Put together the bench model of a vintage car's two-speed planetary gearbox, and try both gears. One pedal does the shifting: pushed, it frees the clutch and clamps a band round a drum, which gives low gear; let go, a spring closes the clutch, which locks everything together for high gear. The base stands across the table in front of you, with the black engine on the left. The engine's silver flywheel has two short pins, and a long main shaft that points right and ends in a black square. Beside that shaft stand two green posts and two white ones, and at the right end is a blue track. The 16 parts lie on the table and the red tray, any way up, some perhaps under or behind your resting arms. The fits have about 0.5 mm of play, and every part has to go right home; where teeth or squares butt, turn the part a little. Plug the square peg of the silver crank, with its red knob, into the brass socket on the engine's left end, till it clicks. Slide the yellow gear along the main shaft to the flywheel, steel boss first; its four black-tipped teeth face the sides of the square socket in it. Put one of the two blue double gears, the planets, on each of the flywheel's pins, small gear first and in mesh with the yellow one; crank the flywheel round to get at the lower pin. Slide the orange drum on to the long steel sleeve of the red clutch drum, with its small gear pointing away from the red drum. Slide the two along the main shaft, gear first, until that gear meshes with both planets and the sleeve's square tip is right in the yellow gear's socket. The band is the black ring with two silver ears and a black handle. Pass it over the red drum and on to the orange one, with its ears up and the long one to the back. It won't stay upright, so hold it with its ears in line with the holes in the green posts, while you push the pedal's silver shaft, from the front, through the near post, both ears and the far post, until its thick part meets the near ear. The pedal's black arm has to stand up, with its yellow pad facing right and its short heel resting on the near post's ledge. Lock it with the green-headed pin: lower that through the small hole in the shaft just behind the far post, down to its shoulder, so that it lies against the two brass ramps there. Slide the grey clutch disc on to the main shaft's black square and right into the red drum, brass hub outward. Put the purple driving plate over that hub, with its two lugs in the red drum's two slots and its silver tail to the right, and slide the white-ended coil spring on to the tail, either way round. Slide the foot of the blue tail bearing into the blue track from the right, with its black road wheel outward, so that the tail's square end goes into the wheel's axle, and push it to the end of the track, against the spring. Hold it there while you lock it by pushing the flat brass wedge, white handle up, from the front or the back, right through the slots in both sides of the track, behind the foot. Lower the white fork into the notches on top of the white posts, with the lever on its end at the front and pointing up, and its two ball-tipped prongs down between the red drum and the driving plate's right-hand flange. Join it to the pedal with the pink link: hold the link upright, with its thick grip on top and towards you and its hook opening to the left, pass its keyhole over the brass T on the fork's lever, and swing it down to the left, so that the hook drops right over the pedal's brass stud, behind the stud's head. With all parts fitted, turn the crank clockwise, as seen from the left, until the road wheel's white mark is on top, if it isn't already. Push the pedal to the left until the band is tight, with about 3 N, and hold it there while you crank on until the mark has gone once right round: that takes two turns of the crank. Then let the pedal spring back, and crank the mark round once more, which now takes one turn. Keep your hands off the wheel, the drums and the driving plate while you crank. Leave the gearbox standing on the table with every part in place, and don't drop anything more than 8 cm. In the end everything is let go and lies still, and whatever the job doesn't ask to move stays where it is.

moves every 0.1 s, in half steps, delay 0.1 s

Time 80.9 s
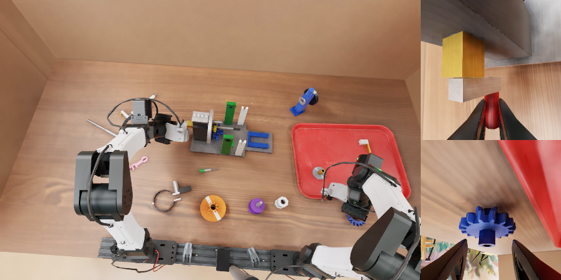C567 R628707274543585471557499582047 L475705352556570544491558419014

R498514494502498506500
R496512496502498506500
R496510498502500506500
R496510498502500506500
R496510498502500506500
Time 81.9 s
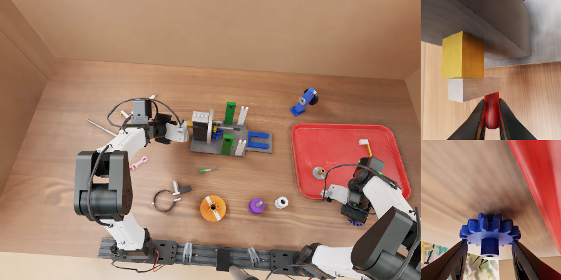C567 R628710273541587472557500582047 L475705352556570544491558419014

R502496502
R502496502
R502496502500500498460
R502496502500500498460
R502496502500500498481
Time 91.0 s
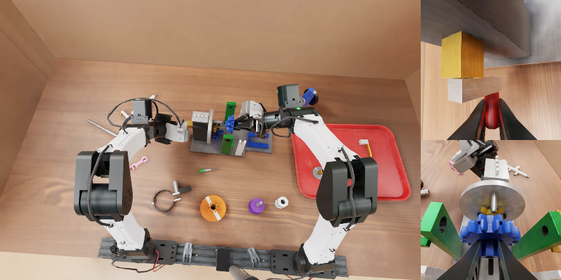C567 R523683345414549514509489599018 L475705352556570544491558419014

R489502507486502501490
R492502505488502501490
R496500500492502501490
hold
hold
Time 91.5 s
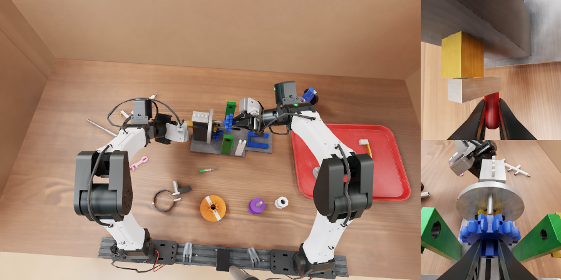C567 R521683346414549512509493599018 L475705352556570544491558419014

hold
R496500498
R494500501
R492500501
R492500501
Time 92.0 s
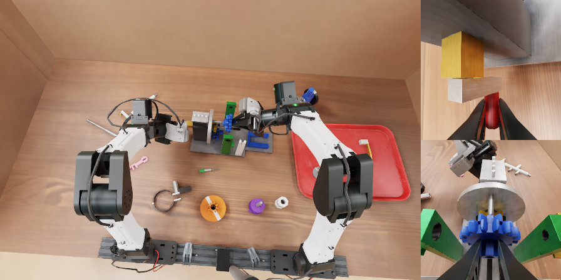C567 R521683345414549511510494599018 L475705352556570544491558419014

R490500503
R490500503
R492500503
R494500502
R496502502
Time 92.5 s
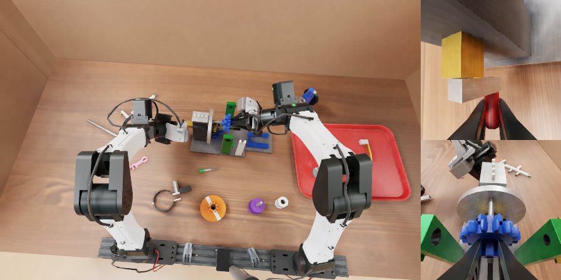C567 R520683346414549511510495599018 L475705352556570544491558419014

R496502502
R496502500
R496502500
hold
hold
hold
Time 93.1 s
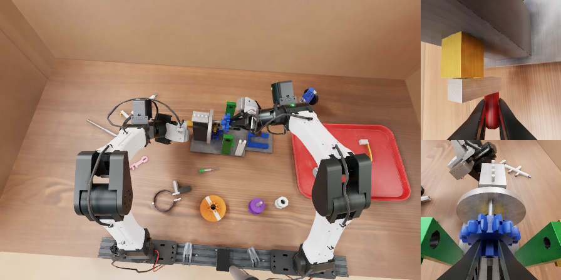C567 R519683346414549511510495599018 L475705352556570544491558419014

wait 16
R496502500
R490502501
R488502501
R486502501
R484502501
R486502501
R486502501
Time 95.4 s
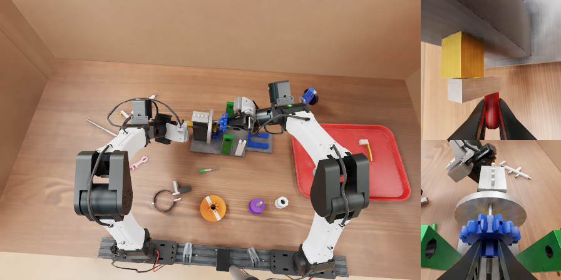C567 R517683346414549512510494599018 L475705352556570544491558419014

R484502501
R486502501
R486502501
R486502501
R482502502498498500490
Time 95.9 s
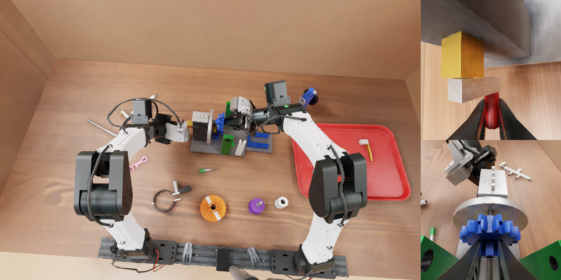C567 R514683346414549512510494599018 L475705352556570544491558419014

R482502502
R480502504
R474500502
R474500502
R474502504
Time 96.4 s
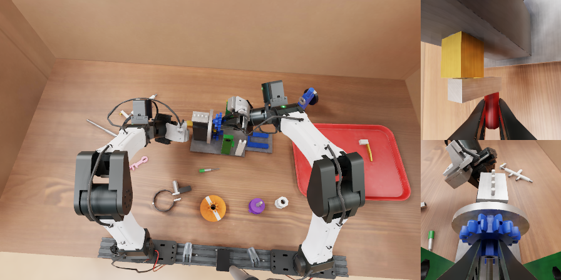C567 R512683346413549512510494599018 L475705352556570544491558419014

R480502504
R482502504
R482500504
R482502502
R482502504
R482502502
R482500504
R482502502
R486500503494498501490
R490500503486498501490
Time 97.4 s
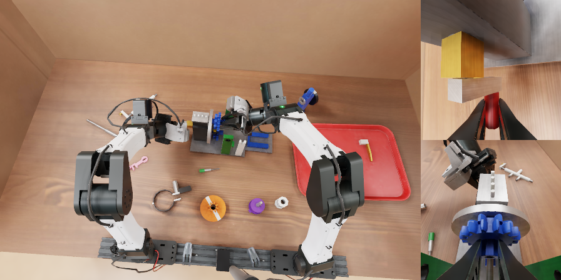C567 R512683347413549511511496599018 L475705352556570544491558419014

R492500503482498502490
R496500502480498504490
R500500504478500506490
R504500504476500506490
R504498504484500503490
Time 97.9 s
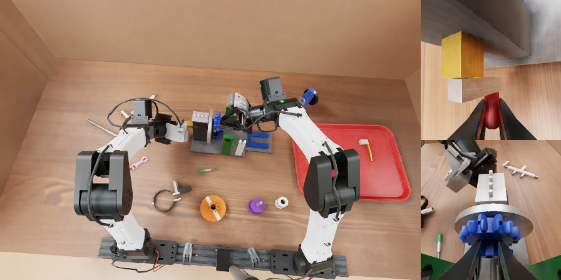C567 R512683347413549506511507599018 L475705352556570544491558419014

R502498504490500503490
hold
hold
hold
hold
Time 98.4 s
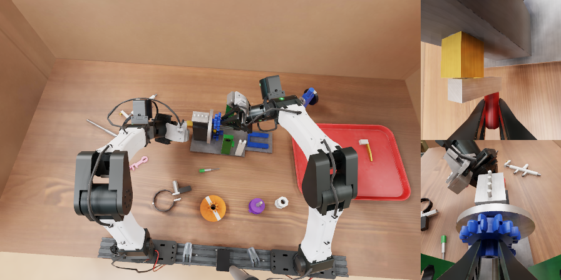C567 R512683347413549504510512599018 L475705352556570544491558419014

hold
hold
hold
hold
hold
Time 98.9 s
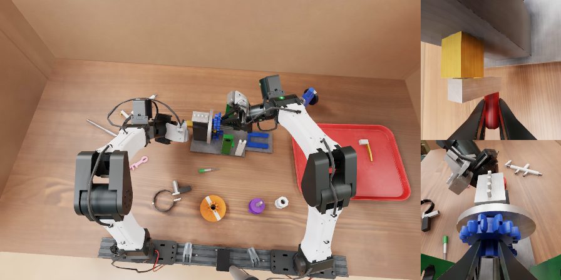C567 R512683347413548502510514599018 L475705352556570544491558419014

L500500500498500500490
hold
hold
hold
hold
R500498500502500500524 L500500502500500500525
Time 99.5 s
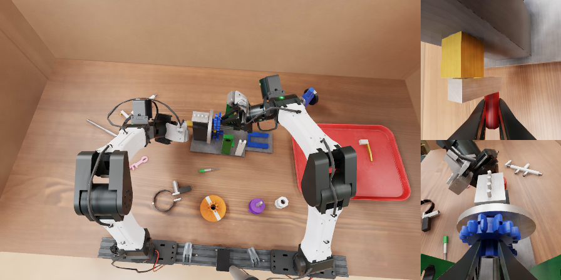C567 R512683347413548502510514599018 L475705352556571544491558419014

R500500500502500500524 L500500502500500500525
R500500500500500500516 L502496504500500498516
L509472509507504493500
L509472509507504493500
L511472509507504493500
L511472509507504493500
L509474509507504493500
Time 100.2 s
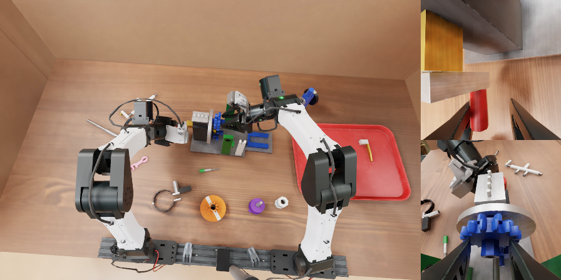C567 R512683347413549502510514599040 L474709350553574541491554416037

R516490499 L498466504508502495500
R530482497 L486460499510500499500
R554466497506502499500 L471442488510500499500
R572452502512502503500 L456436478506498501500
R558450501516500503500 L462452479
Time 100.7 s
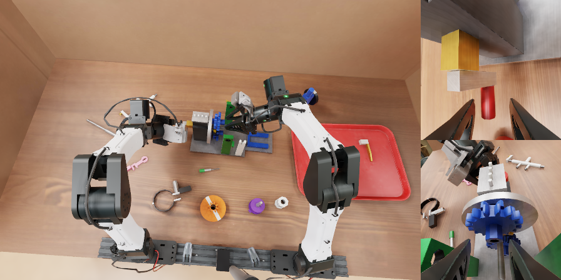C567 R517683345413550500512520597040 L472703349555572542492555417037

R553444486527508508500 L471448488506492496500
R551444464531518511500 L475446492501486490500
R551448441523522512500 L475442492499480486500
R559458435511528515500 L476452496496474482500
R561474433507532515500 L478462498494470478500
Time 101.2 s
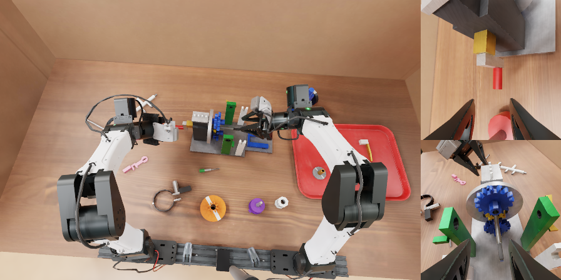C567 R529678341412544517521505598040 L467692346555569547499557418037

R557484435501530514500 L479478494490470479500
R557484433499530514500 L479492492488468477500
R559482435503532516500 L479502490488466475500
R553486437503530516500 L479506490488468475500
R555488435503530516500 L479510488486466475500
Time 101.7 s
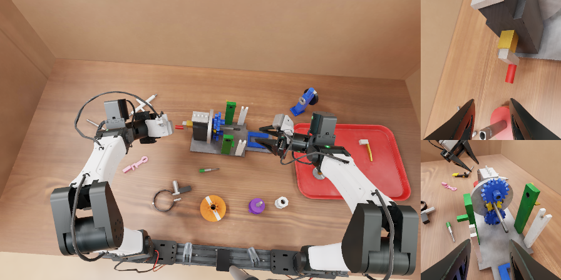C567 R541676331414534539541499591040 L463687347555563555520554418037

R557492433503532516500 L479512490486466473500
R553494437501530516500 L481514490486468475500
R553492439503530516500 L479514488486466475508
R555496439504530518500 L479514488486466475508
R551498440503528516500 L479514490488468477505
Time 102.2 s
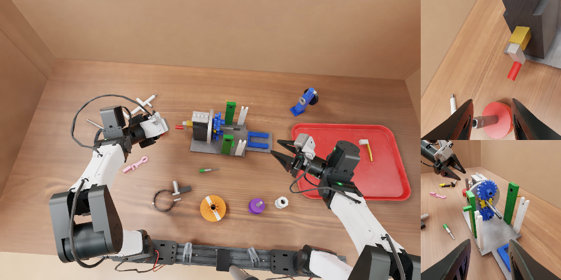C567 R552673321421523557558496582040 L461688346553558562540547421041

R529502457499518512500 L475518490486462473500
R510502477497508508500 L471520488484458471500
R503504488496504504500 L467522487483454467500
R503504490 L463522489483450467500
R501504492 L461526489481450465500
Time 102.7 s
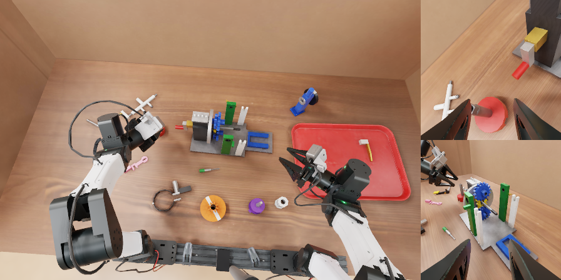C567 R558672315426517565566500575040 L457689346549552570561536430045

R501504492 L461526489479448466500
R501504494 L469522491484460475500
R504502498 L469518493486462477500
L467518493488464479500
L467518493488464479500
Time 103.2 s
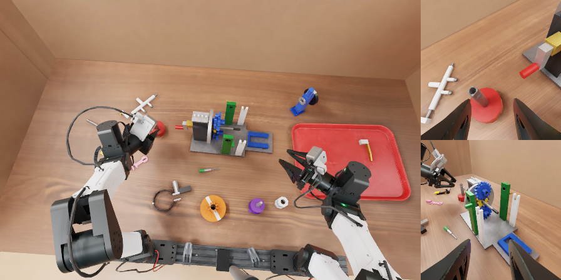C567 R558673313427517566567500574040 L453692345541549577582517445045

L469520491488464481500
L469518491488462481500
L467518491488462481500
L471514492491468485500
L475514494493478491500
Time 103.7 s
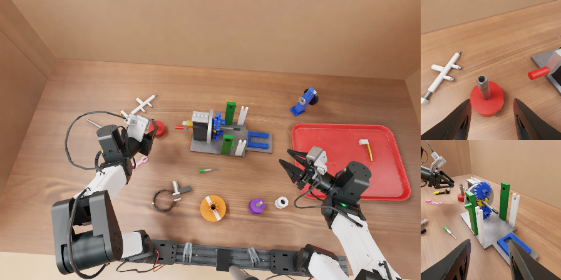C567 R558673313427517566567500574040 L450693344534549580591503460045

L479510494496484496500
L481510494496488498500
L483510493498488500500
L485510493498490502500
L488508495498492502500
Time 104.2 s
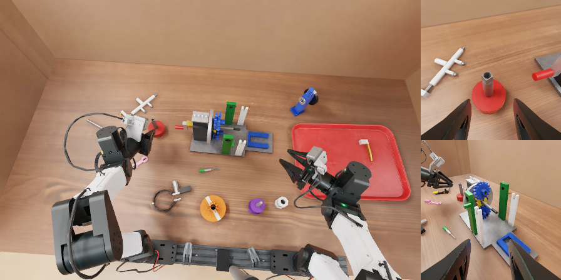C567 R558673313427517567568500574040 L449694344531549581594499465045

L492502499
L494500499
hold
hold
hold
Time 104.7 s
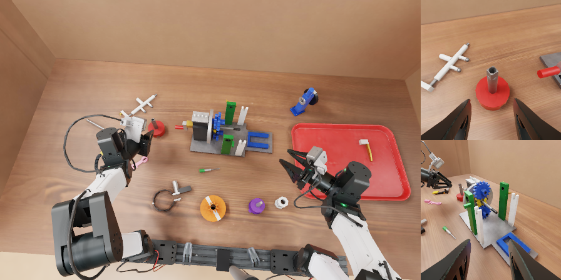C567 R558673313427517567568500574040 L447695344528550582595500468045

hold
L510510521500494498500
L517520537502488498500
L521534538496486496500
L519546535490488495500
L511536533494490497500
L507524538496494498500
